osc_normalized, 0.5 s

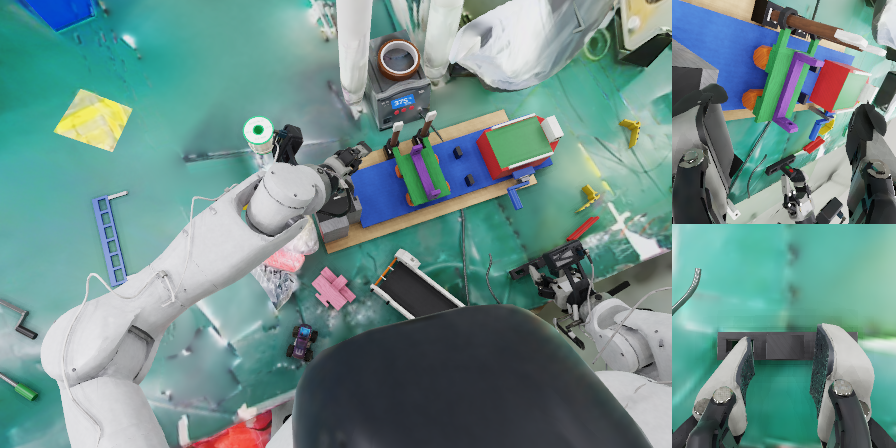R 214 -433 45, 70 13 -70, 18 -98 -1, 38. L 485 -87 194, 38 -60 -70, 37 -60 71, 70. Camera 193 25 1044, 21 -5 -98, -25 -97 0

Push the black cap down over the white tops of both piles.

[0.033, 0.002, -0.034, -0.005, 0.002, 0.002, 1.00, 0.000, 0.000, 0.000, 0.000, 0.000, 0.000, -0.17]
